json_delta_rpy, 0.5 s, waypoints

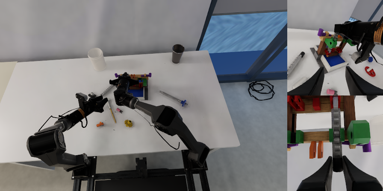R 461 56 182, 89 -6 -45, 7 100 0, 18. L 325 186 165, 69 -67 -28, -57 -73 38, 40. Camera -124 -39 979, 49 0 -87, -5 -100 -3

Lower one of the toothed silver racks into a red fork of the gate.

{"right": {"position": {"x": 0.3, "y": -0.7, "z": -10.9}, "rotation": {"roll": 0.0, "pitch": 1.1, "yaw": 0.0}, "grip": 0.00}, "left": {"position": {"x": -0.1, "y": 0.1, "z": -0.3}, "rotation": {"roll": 0.0, "pitch": 0.1, "yaw": 0.0}}}
